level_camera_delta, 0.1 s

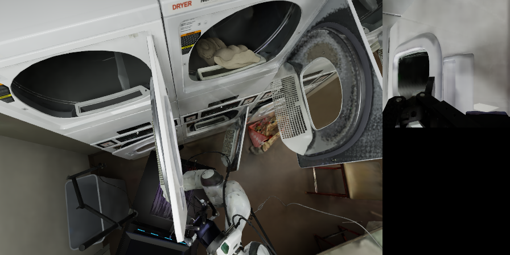R -20 705 -97, -64 38 67, -72 0 -69, 83. Camera 2376, 0 96 27, 100 0 0

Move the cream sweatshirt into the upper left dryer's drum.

R586507516515495514499
